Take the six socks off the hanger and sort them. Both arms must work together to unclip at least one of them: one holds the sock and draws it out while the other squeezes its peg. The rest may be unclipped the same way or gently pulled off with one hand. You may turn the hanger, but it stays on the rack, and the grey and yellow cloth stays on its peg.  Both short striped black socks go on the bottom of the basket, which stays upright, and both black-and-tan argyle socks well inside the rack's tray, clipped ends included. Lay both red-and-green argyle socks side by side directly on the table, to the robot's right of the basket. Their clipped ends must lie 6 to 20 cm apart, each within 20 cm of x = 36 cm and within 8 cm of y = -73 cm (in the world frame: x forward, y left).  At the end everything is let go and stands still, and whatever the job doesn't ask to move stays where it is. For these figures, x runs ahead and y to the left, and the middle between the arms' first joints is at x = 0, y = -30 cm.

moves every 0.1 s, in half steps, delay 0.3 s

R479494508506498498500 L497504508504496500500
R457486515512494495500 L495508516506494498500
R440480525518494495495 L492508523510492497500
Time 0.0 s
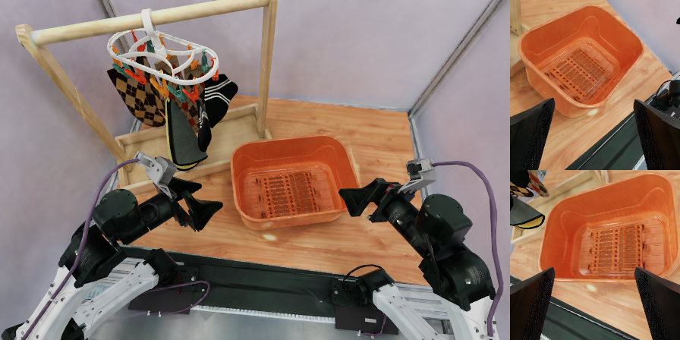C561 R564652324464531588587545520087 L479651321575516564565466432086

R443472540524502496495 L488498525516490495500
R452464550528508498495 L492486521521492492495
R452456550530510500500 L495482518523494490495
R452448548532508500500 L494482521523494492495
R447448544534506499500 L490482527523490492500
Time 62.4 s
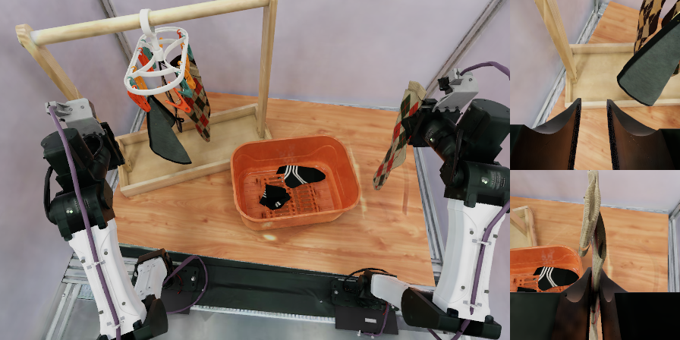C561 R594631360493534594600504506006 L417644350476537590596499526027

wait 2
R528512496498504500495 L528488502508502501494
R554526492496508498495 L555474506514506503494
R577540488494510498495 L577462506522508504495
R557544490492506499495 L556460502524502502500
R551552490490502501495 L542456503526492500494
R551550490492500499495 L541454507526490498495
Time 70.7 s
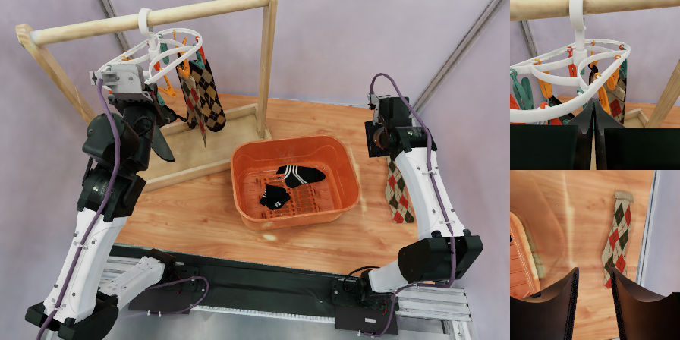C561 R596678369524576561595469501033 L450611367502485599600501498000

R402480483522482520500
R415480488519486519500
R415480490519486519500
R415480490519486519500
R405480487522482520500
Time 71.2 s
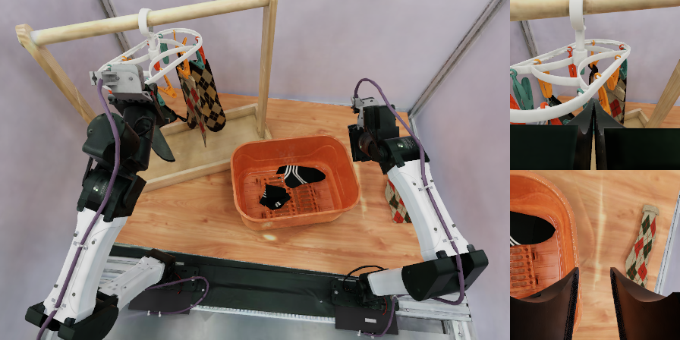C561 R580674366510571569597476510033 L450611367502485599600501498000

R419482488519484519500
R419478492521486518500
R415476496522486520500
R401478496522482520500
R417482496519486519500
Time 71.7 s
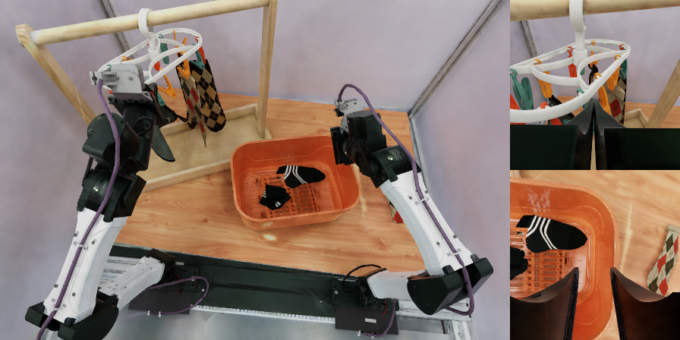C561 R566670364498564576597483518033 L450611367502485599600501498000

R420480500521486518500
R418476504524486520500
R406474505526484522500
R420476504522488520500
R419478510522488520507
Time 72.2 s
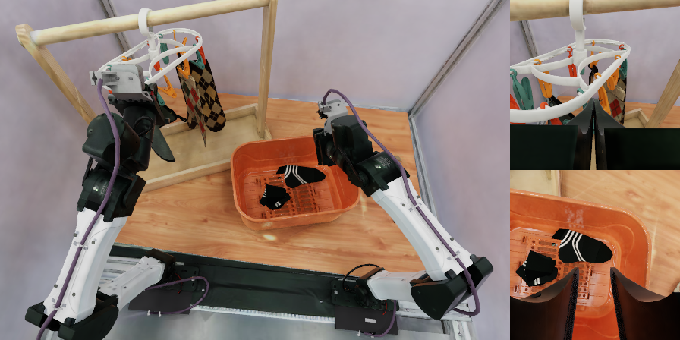C561 R550667364483557581595489528033 L450611367502485599600501498000

R417480514522488520507
R403484519524484520505
R415494517517486517500
R413498521517486517506
R411496523519484519506
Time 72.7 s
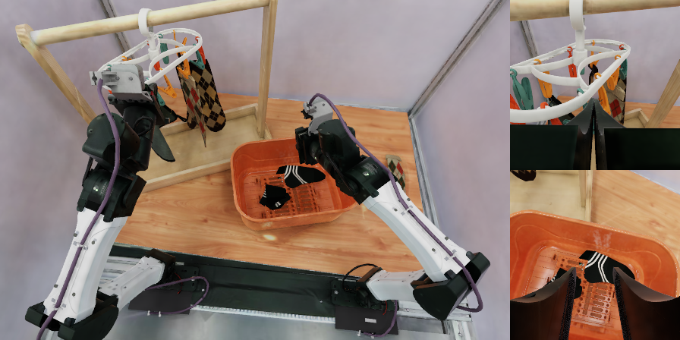C561 R535662365469544585593494537040 L450611367502485599600501498000

R400492524522480520505
R411496519517482517500
R409494519519480517506
R405488521521478518506
R396480524524476520500
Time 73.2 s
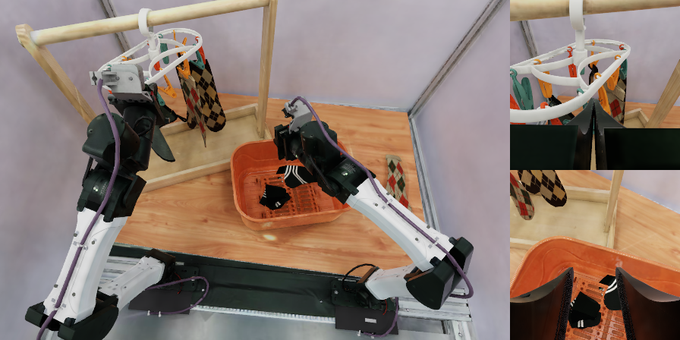C561 R520661369459533585590498544045 L450611367502485599600501498000

R409482519521478518500
R407474517523478518506
R403458517528476522506
R393446520532474524500
R405446515528476522500
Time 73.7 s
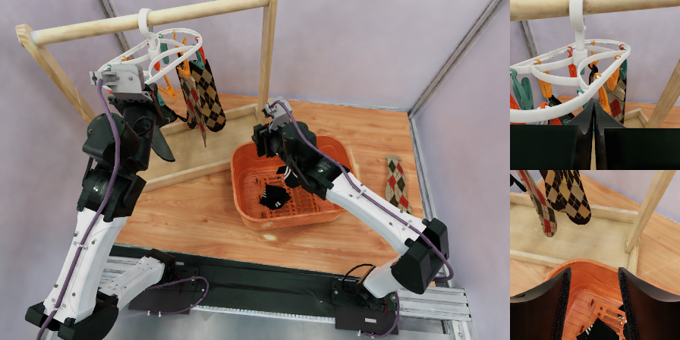C561 R506665374450525583585501552052 L450611367502485599600501498000

R407446513528476522506
R411444511528478522506
R411442511528478522500
R416450506526480520500
R430456501523482516500
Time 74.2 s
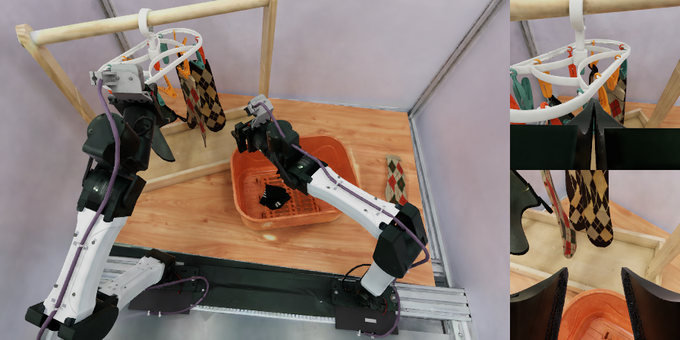C561 R491663380440512579579502561061 L450611367502485599600501498000

R444456498521484516500
R452454496519484515500
R457456493519486513500
R459460491517488511500
R461464491515488511500
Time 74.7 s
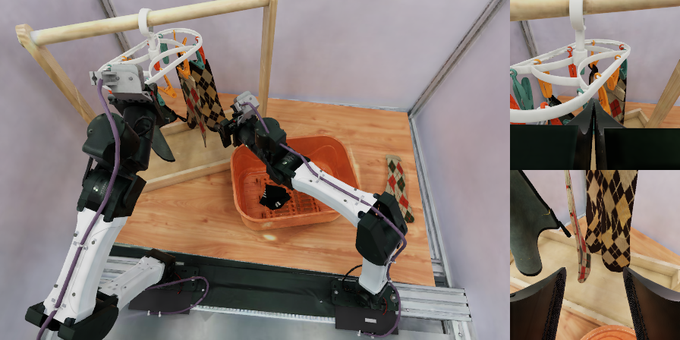C561 R481661383433503575575502566061 L450611367502485599600501498000

R461468491515488511500
R461470491513488509500
R467472488513490509500
R473470486511492507500
R479470484511492507500
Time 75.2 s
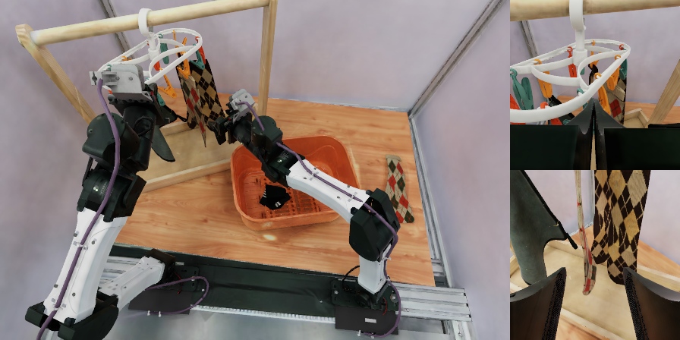C561 R477660385431498572572502569061 L450611367502485599600501498000

R481470485511492507500
R483472485511492507500
R483474485510494505500
R483476487508494505500
R483478487508494505500
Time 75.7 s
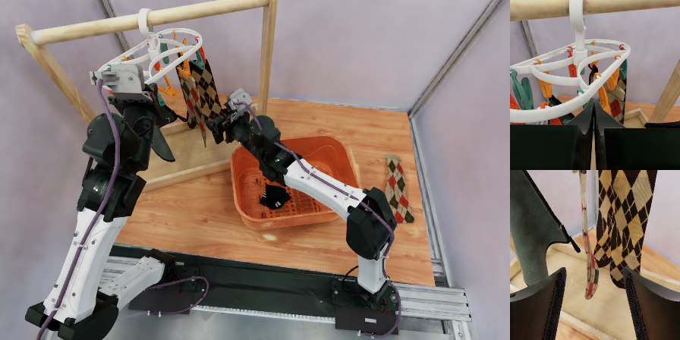C561 R476659385430496571571502570061 L450611367502485599600501498000

R483476487508494505500
R483478487508494505500
R485478487508494505500
R483478485508494505500
R483478487508494505500
R483478487508494505500
R485478487508494505500
R485478487508494505500
R485478487508494505500
R483478487508494505500
R483478487508494505500
R485480487508494505500
R487484489506496504500
R487484489506496504500
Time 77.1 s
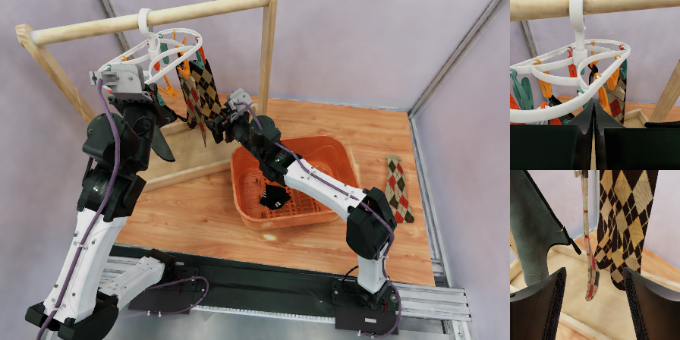C561 R475658384430495571571502570061 L450611367502485599600501498000

R487486489504496504500
R487488491504496504500
R489486491504496504500
R489486491504496504500
R474484504504496504500
R459482517504496504500
R448482530504496502500
R444496532
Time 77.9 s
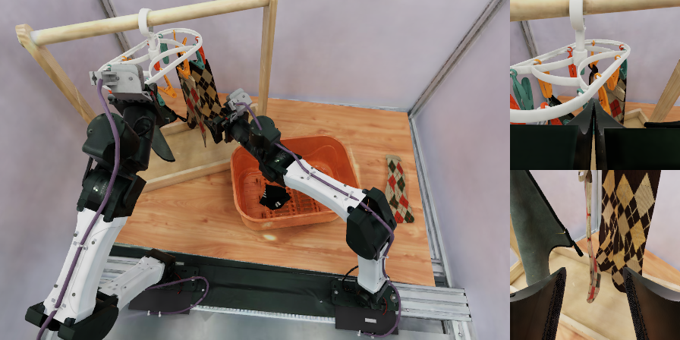C561 R475657384430494571571502571061 L450611367502485599600501498000

R446506530498496496500
R446508530498496494500
R446508528498496494500
R446508528498496494500
R461512515496496494500
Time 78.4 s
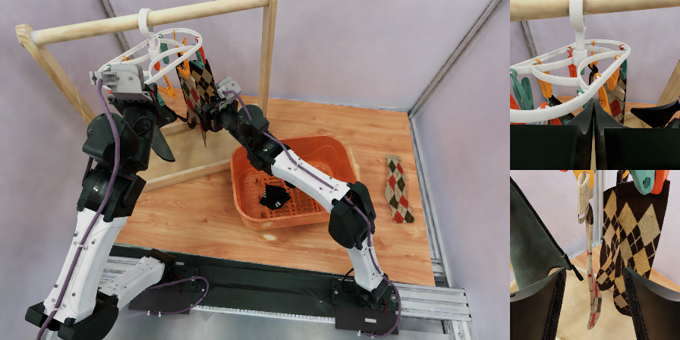C561 R466653392430489570571502571061 L450611367502485599600501498000

R474518502495496492500
R485522489495496492460
R489510487498496494460
R489504487500496496460
R489504487500496498476
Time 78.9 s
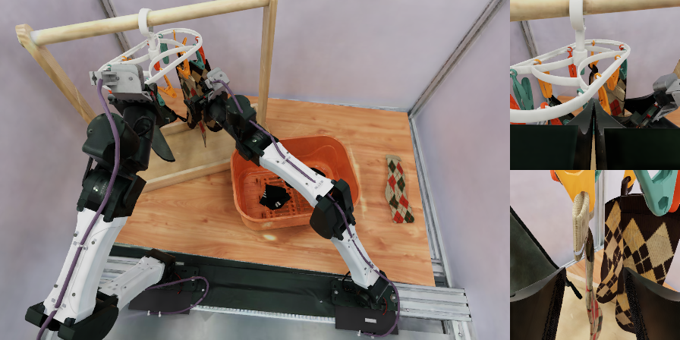C561 R460654398430491571571502571051 L450611367502485599600501498000

R489502487500496498481
R491500489500496498494
R491500489
R491500489
R491500489
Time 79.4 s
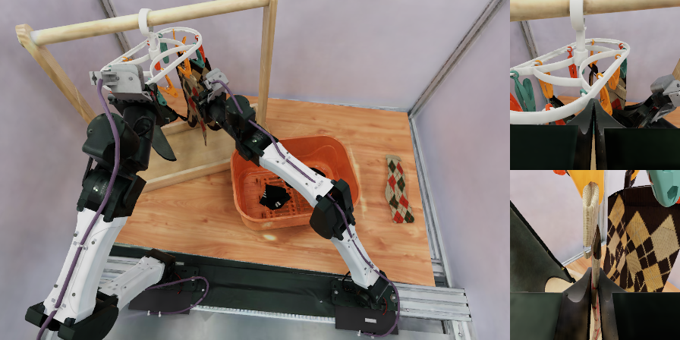C561 R460654398429491570570502571005 L450611367502485599600501498000

R500520480
R508540471
R519560462
R525562456
R534508447504498502496
R543446438509500507496
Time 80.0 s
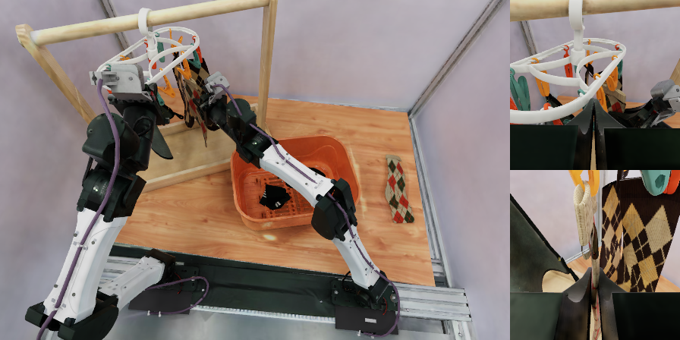C561 R461663397429496570570501571005 L450611367502485599600501498000

R555412432504504504496
R561390431502506504496
R568380445500510500496
R575392458494514494496
R578416472487514487496
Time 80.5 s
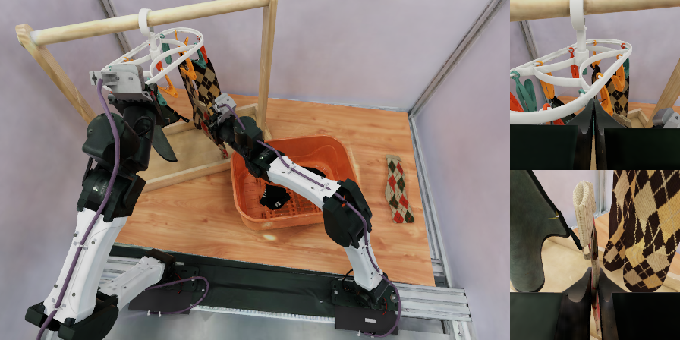C561 R468668389429502570570501571005 L450611367502485599600501498000

R563448483487512487496
R567444485485514487496
R579436484485516487496
R585426485487516489496
R593416481494518494496 L480500500
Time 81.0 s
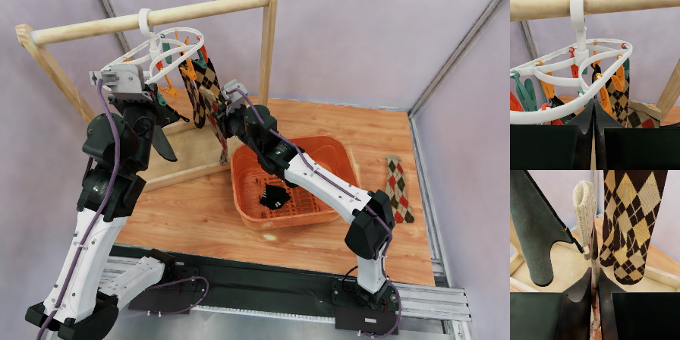C561 R476655383432508573573501568005 L450611367502485599600501498000

R596418475498520498496 L458500499500502500500
R598430470500520502496 L442500500
R596438471502522504496 L440500499500508498500
R598452472502522504496 L456500503500512498500
R598470474500524502496 L465502511500516498500
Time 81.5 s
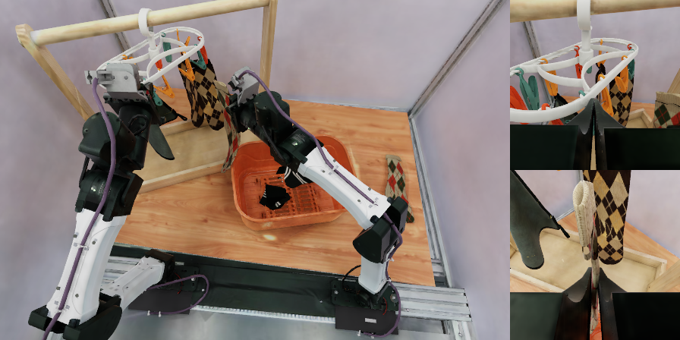C561 R488645381438517577578500563005 L443611368498485599600501502000

R596482477498524500496 L471504520498514498500
R596488477498524500496 L470506530498512498500
R596488477498524502496 L470506532500510498500
R596484475498524502496 L468506527502508498500
R596482475500524504496 L483506491504508500500
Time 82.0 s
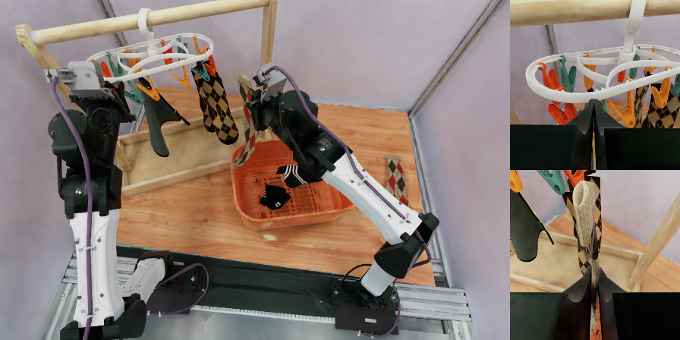C561 R503637377446514583584499555005 L430612369497485599600500503000

R596484475500522504496 L501508462504508500500
R596492475498522504496 L525526458504504500500
R596494477498522504496 L539540465502498498500
R595498479496522502496 L543556491498492498500
R593502479494520500496 L535562515496484498500
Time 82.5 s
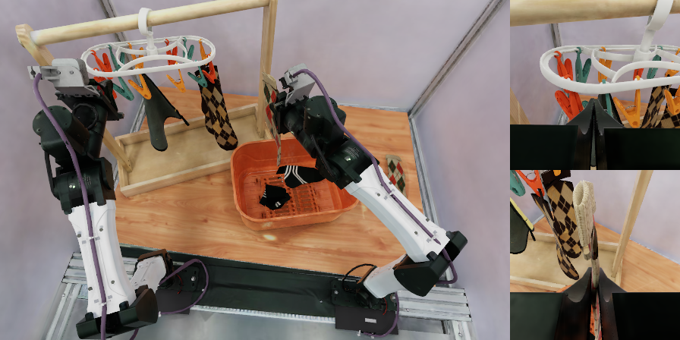C561 R518633373455512588589499546005 L426612368498485599600500502000

R593506479490518499496 L520568531494476498500
R591510477488516499496 L511570533494470500500
R591516477486514499496 L508562529496468502500
R586518475484512499496 L508552525500466504500
R582520474484508499496 L512550523500468504500
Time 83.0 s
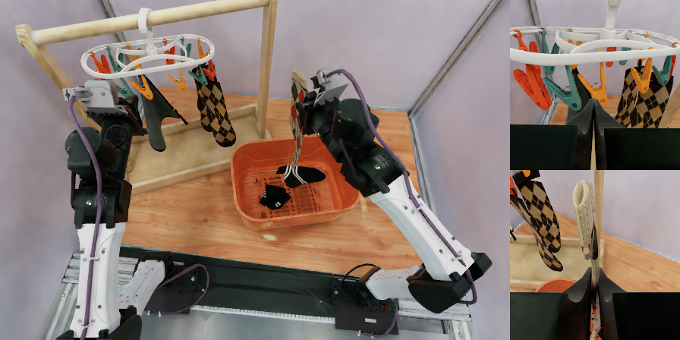C561 R534629370465512593593499536005 L439622367500487599600498500000

R578522472484506499496 L514552525500468502500
R574518472484506499496 L516556525498470502500
R574516470484506499496 L518558525498470502500
R572514470486504501496 L520558523498472502500
R574506470488504501496 L522558522500472502500
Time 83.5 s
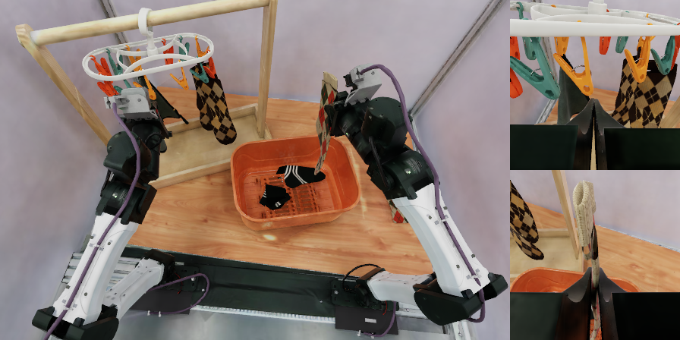C561 R551630368473519595596500527005 L446630371489487599599499511000

R574496468490504503496 L524558522498472502500
R572490466492502503496 L528558520498474502500
R568488467492502501496 L532556520498474502500
R568490467494500500496 L531556518498476502500
R566492467494500498496 L535554517498476502514
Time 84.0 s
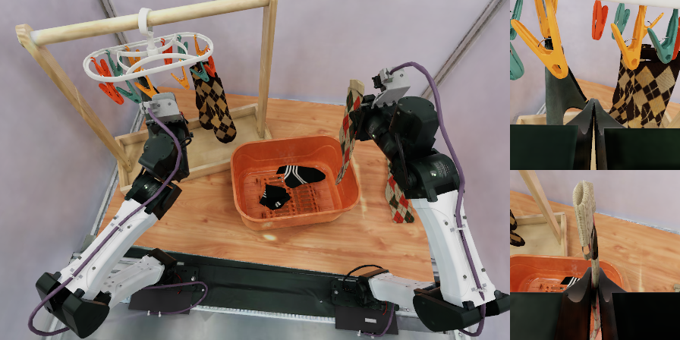C561 R567633366480528594598502520005 L454639375478488597597500522000

R566494467492500499496 L537554517498476502513
R564492467492500497496 L542554519496476502530
R560492467492500497496 L544554519496476502519
R560498473492498497496 L546546521496476502532
R560508477488498499496 L548534518498478500520
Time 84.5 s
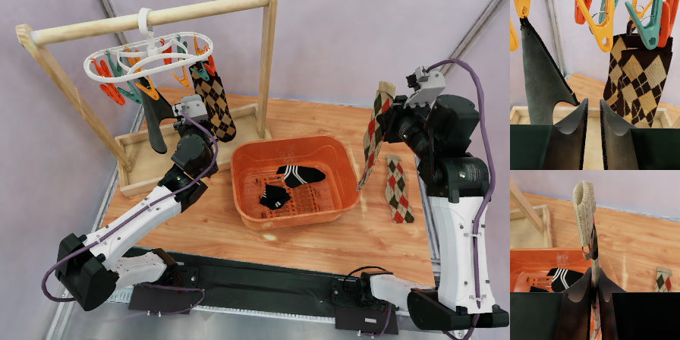C561 R583632363487533594599503513005 L464647380468488594595500532018

R537512485490496499496 L531512510502482498513
R511510489492492501496 L527506508502484498519
R489508491496490500496 L523506506502484498518
R487502493498492500496 L529508510500486500513
R490498495500494500496 L525516506496490502500
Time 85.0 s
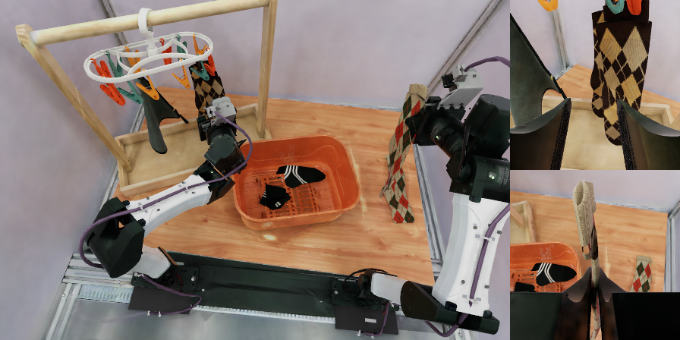C561 R596631360492537592600503508005 L473655384459490590591502542054

R494498496 L520518502494492504519
R494498496 L516512501496492504519
R494496496 L518510503496494502514
R494496496 L520516504496494504500
R494498496 L520518504494494506500
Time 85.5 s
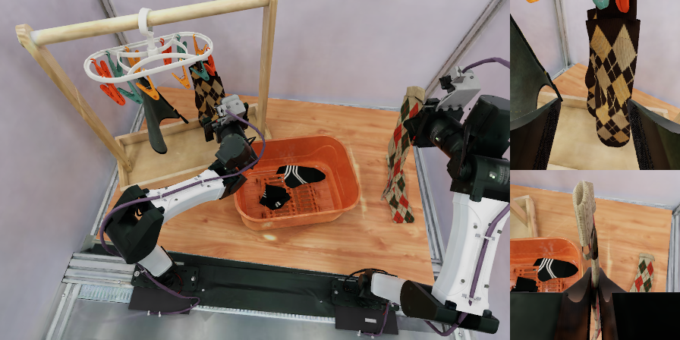C561 R595632359489538592599503510005 L477655386453489587588499548085

R494498498 L520516504494494506500
R494498498 L520516504494496506500
R494498496 L514514501494498506500
R494496496 L510510499494498506500
R494498498 L508510497494500506500
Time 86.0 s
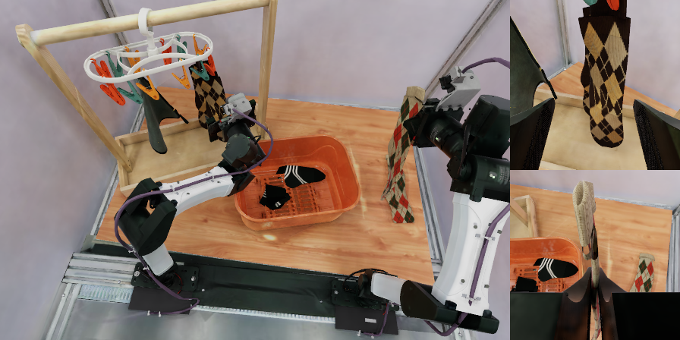C561 R595632359489538592599503510005 L481657388450489586586499551085

R494498498 L508510497494500506500
R494496496 L508512499495500508500
R494498496 L508514499493500509500
R494498498 L508514499493500509500
R494498498 L508514499493502509500
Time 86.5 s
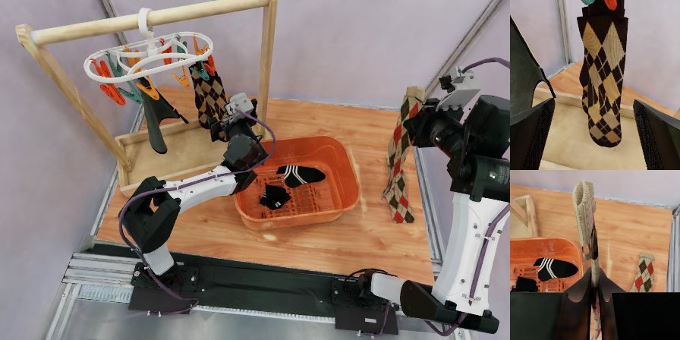C561 R595632359489538592599503510005 L481656388449489585586498551085

R494498496 L508514499493502509500
R494498496 L510514499493502509500
R494498498 L508514499493502509500
R494496498 L508514499493502509500
R494498498 L508514499493502509500
R494498496 L508514499493502509500
R494498498 L508514499493502509500
R494498498 L508512499494502506500
R494498498 L506510500496502506500
R494498498 L504508500
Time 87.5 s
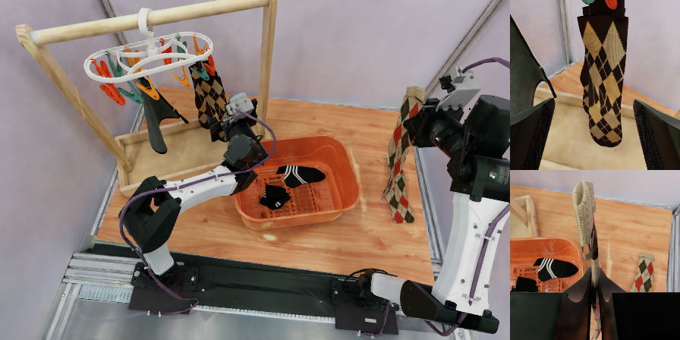C561 R595632359489538592599503510005 L481657388449490585586499552085

R494498496 L502508500
R496498496 L502508500
R496498498 L502508500
R496498498 L502508500
R498498498 L502508500
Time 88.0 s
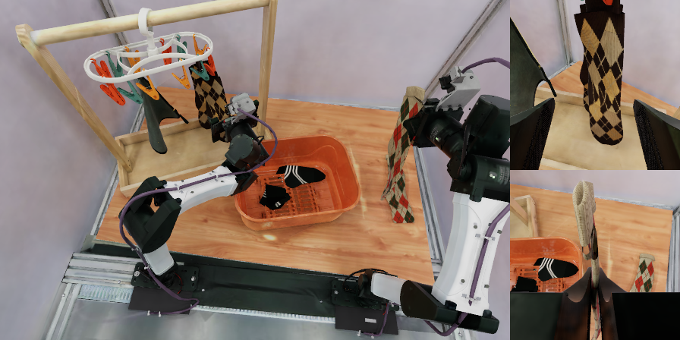C561 R594632359489538592599503511005 L482657387449490586586501551085

R498498498 L502508502
R498498498 L502508502
R498498498 L500506502
R498498498 L500504500
hold
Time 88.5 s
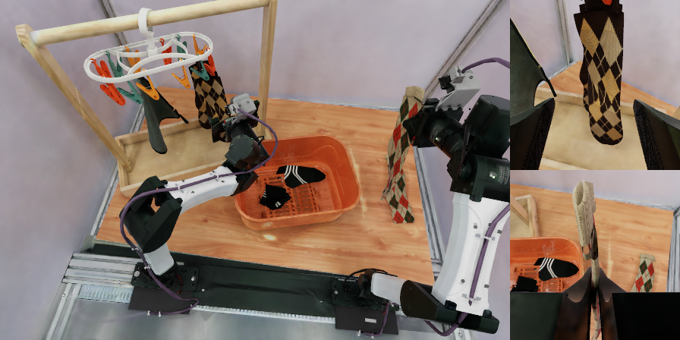C561 R594632359489538592599503511005 L482657388449490586586501551085

hold
R516514495500502498496 L502498520
R533530491498504498496 L503494540
R547548488496504498496 L496490556
R557558490494506498496 L489482569
R554558494494504498496 L477482570
R550554496496502498496 L473484568
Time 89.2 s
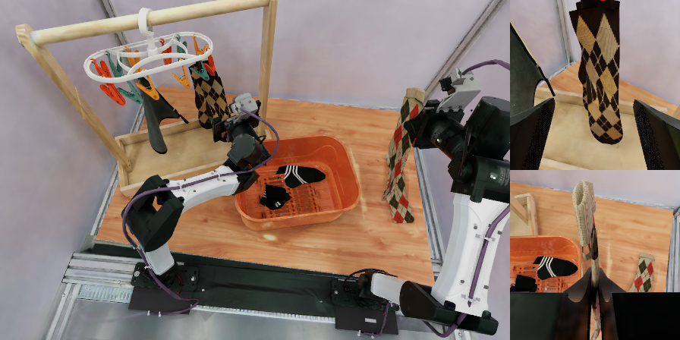C561 R598634358490539591599503510005 L483658390450490586586503551085

R548556496496502496496 L475488566
R546558494 L475490566500506498500
R542562495498502496496 L484492549500506496500
R540564497496502496496 L492492533502506496500
R534566497492500497496 L499494516502504496482
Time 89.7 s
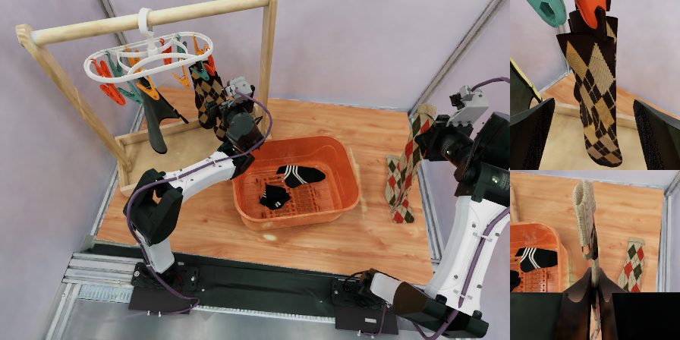C561 R607644356494544589600503505005 L478656400448490585585504552085

R532570500486498497496 L501492510504502496482
R528578500482498497496 L495490514504502496467
R524588502478498498496 L492490521504502494480
R520600500474498500496 L484488529504502494469
R520604498472500500496 L481486536506500494482
